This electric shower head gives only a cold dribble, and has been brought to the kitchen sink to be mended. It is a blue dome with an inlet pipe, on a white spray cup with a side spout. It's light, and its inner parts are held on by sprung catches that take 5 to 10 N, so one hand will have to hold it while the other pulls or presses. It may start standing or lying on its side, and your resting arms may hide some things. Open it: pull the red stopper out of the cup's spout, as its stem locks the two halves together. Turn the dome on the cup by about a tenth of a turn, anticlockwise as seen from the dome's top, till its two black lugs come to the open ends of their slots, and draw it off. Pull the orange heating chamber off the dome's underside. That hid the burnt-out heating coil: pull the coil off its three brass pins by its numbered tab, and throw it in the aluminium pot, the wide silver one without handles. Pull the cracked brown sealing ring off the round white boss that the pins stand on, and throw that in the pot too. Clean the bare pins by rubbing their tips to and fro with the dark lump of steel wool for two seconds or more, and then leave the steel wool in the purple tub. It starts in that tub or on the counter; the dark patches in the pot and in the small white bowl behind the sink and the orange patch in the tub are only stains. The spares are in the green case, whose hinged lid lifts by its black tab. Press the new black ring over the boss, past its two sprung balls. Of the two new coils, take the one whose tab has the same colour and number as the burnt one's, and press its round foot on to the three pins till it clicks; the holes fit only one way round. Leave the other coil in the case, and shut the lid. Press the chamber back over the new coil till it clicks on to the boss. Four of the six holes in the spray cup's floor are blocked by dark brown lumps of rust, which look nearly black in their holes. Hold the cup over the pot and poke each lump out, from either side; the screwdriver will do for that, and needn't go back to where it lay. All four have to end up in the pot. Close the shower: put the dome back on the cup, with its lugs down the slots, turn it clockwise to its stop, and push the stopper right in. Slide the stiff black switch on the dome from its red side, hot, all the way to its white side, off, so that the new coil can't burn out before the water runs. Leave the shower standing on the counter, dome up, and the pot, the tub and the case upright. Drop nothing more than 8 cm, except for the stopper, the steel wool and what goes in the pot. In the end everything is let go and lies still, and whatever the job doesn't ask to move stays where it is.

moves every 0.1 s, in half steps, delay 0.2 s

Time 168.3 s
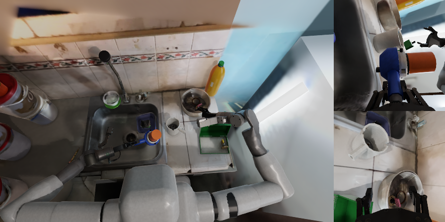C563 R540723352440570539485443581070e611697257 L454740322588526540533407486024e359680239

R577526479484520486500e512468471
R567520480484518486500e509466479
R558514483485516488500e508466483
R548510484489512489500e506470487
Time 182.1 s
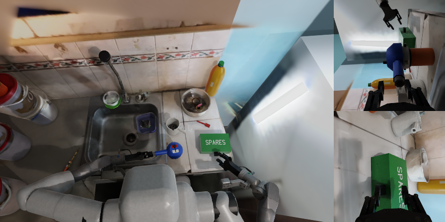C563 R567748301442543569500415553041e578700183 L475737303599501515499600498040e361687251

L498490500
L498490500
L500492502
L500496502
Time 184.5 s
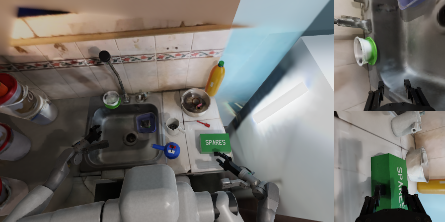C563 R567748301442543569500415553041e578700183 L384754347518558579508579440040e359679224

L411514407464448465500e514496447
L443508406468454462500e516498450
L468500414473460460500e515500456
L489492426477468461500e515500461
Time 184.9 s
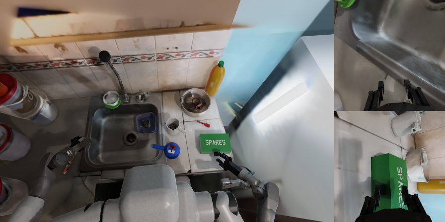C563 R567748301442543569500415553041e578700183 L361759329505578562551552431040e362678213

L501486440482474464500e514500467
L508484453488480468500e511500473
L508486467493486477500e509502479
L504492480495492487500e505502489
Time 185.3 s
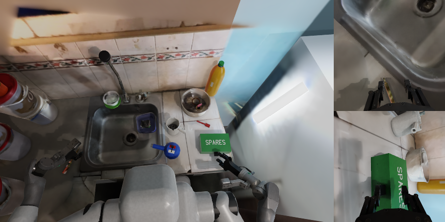C563 R567748301442543569500415553041e578700183 L360757315516585551576523439040e365678206

L501496492498498496500e502500496
hold
hold
L498502496
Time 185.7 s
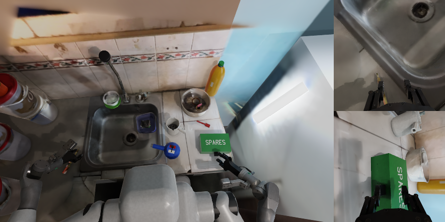C563 R567748301442543569500415553041e578700183 L361755311520584550580515442040e366678203

L498502496
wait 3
L473510473492490497500e503492494
L416522411479470489500e513470479
L374522362469456486500e519452472
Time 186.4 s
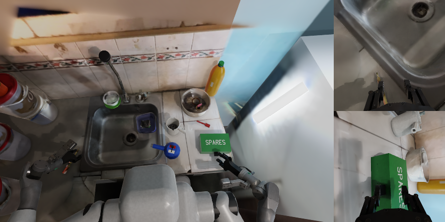C563 R567748301442543569500415553041e578700183 L360756310520585549581514443040e366677202

L388512376475462491500e517454478
L445502441488482499500e509476491
L488500486
hold
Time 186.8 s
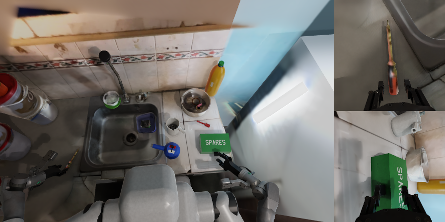C563 R567748301442543569500415553041e578700183 L341759289516590540592500462040e369670199

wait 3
R497496506502500502500e504502502
R491488521505502507500e507510509
R483476542508506515500e512520516
R474462563512508522500e517530526
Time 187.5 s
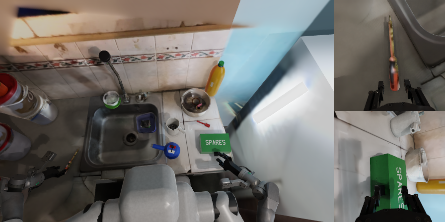C563 R566748302442542570502415552041e579701184 L341759288516591539593500463040e369670198

R464450580513508528500e524538535
R457438591514508534500e529544546
R452430597512508538500e530548554
R448424600509508543500e533548562
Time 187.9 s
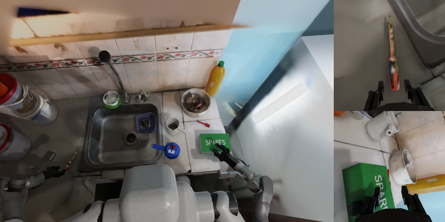C563 R561739315441526577520413545041e582707189 L341759288516591539593500463040e369670198

R442420600507506545500e536546573
R438420597501502544500e537544581
R431424590495500544500e536538589
R425434584487498541500e535530593
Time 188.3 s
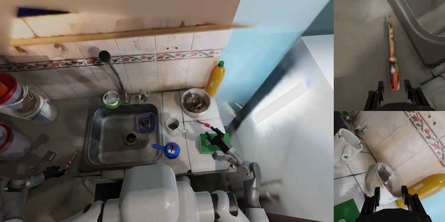C563 R552724336443504582550423539041e589716202 L341759289516591539593500463040e369670198

R417448573479492538500e536520599
R412458562476490531500e536508601
R409474550469488522500e534498601
R407492535464486514500e533486597
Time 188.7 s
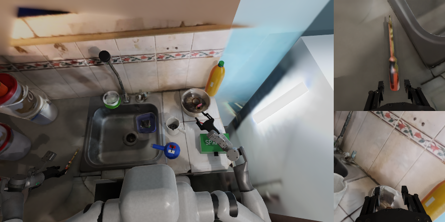C563 R537713353442497581570447548041e596721221 L341759289516591539593500463040e369670198

R413506520461486505500e531476592
R421522505460488497500e530466584
R434534492459488491500e527458576
R448548478458488485500e524452567
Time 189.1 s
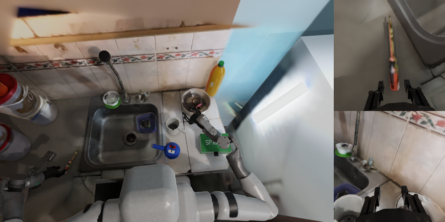C563 R520714359435514575570471565041e602718239 L341759289516591539593500463040e369670198

R469554470458492479500e523450557
R486556462461494475500e521448547
R503554458465496474500e518448536
R517552456467498474500e517448528
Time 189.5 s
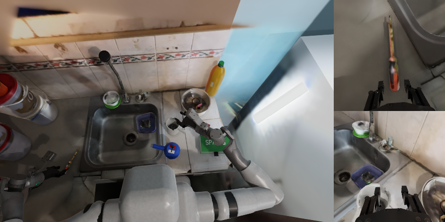C563 R511725354434543561563488577041e607709252 L341759289516591539593500463040e369670198

R526546455469498476500e514452520
R531538457473500477500e512458514
R535530464478500479500e509464509
R530524469484500484500e508472503
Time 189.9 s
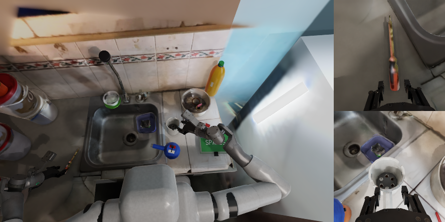C563 R514736344442568546560497580041e610700258 L341759289516591539593500463040e369670198

R525518477487500488500e506480503
R516510486493500491500e504488502
R507504495e502494502
hold
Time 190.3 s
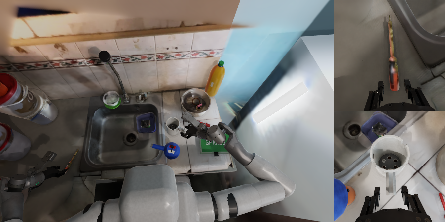C563 R519740338450578538560500580041e611695259 L341759289516591539593500463040e369670198

hold
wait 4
R496510503500502500492 L502512502
R491518509500502500492 L503522506
R485524508498500500494 L507528507
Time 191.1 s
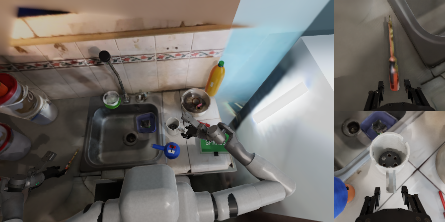C563 R520741338451579538561499580040e611695259 L341759289516591539593500463040e369670199

R484526512 L505526509
R482524512e494502519 L505528507
R489514507e501486512 L502518504
R502502504 L502510502
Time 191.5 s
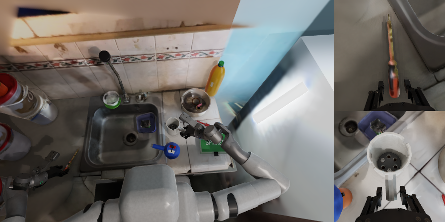C563 R517746340451579537561500579034e609699262 L342764290516591539593500462040e368671200

R502498504 L500506504
R502500502500500500466 L500506504500500498460
R500500502500500502466 L500502502502500498460
R500500502500500502479 L500500500502500500473
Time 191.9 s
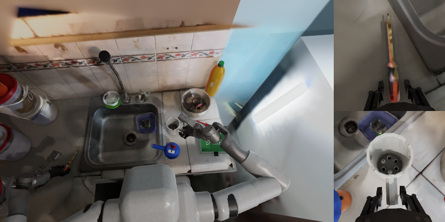C563 R516747340452579537561500579028e609697263 L342766291516591539593500462034e367671202

R500500500500500500481 L500500500500498500481
R500500500500500500480 L498500498500498500481
R500500500500500500480 L498500498500498500481
R500492500 L498488498
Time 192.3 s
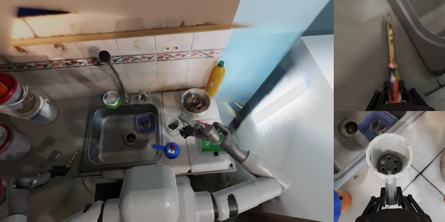C563 R517746340451579537561500579020e609697263 L343766291516591539592500462020e367671202

R500484500 L498476500
R500478502 L498468502
R498474504e505476505 L498468502
R498474504e505472505 L500468500e504484497
